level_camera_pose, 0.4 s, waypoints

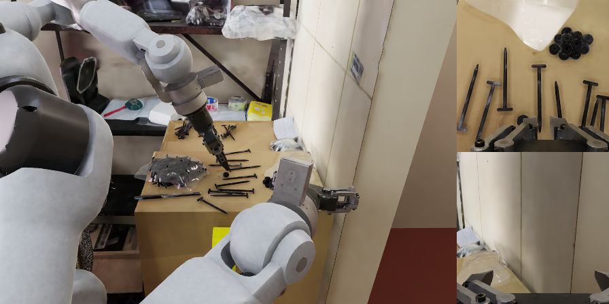R 180 398 613, 45 24 86, 89 1 -46, 102. L 0 503 830, 41 91 8, 21 -1 -98, 14. Camera 595, 0 49 87, 100 -1 0
R545599403545524586589501454102 L500626457541591508521499402014

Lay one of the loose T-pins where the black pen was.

L508634460541591509522500402014
